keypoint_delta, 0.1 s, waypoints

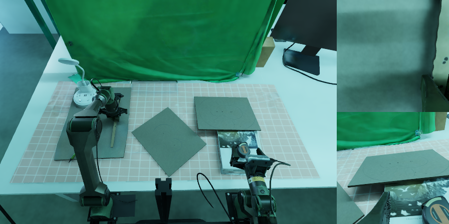R 338 753 317, 5 25 97, 100 7 -6, 100. L -269 882 547, 0 100 -1, 100 0 2, 14. Camera 908, 1 83 56, 100 -1 0

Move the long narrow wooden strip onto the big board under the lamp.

R500487506508514497494516495 L501499499524500503475500501
